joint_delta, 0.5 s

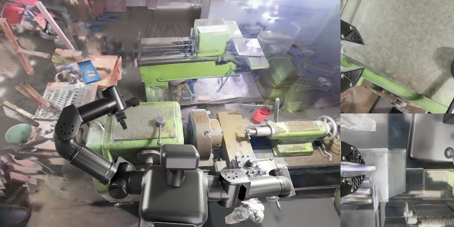R joints -60 -77 134 -100 -1 13 3, 147 -425 -333, 13 10 -99, 98 14 14, 17. L joints 21 129 30 -117 77 67 -41, 386 337 117, 0 0 -100, -84 -55 0, 39. Camera -200 23 1154, 56 2 -83, 7 -100 2

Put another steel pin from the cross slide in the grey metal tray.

R496500499498501501503499 L500500500500500500500501
